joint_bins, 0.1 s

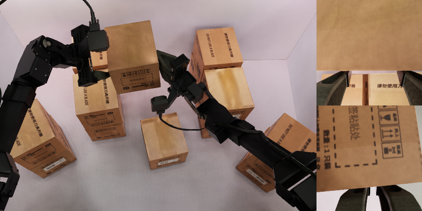R joints 28 8 25 -12 -36 -81, 468 1 368, 79 61 3, -3 -2 100, 6. L joints -7 5 -2 146 -62 -91, 456 142 356, 36 -55 -76, -93 -17 -32, 69. Camera 11 1 985, 44 0 -90, 0 -100 0

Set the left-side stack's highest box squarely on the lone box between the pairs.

127 119 147 130 118 124 22 118 118 145 133 140 119 255
